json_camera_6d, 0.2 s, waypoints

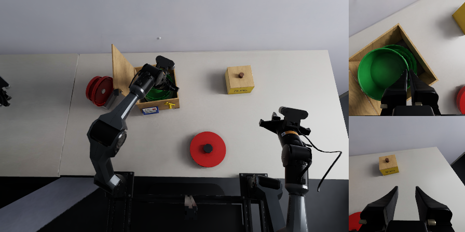R 395 2 795, 20 -50 84, 97 19 -12, 36. L -44 -146 955, 18 -6 98, 89 43 -14, 4. Camera 1031, -5 -30 -95
{"right": {"position": [0.395, 0.002, 0.795], "rotation": [0.100, -0.841, -0.531, 0.974, 0.193, -0.122], "gripper": 0.036}, "left": {"position": [-0.044, -0.146, 0.955], "rotation": [0.411, -0.902, -0.133, 0.894, 0.428, -0.135], "gripper": 0.004}}

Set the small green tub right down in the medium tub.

{"right": {"position": [0.395, 0.002, 0.795], "rotation": [0.099, -0.842, -0.530, 0.974, 0.193, -0.123], "gripper": 0.037}, "left": {"position": [-0.042, -0.137, 0.986], "rotation": [0.412, -0.902, -0.131, 0.894, 0.427, -0.132], "gripper": 0.000}}
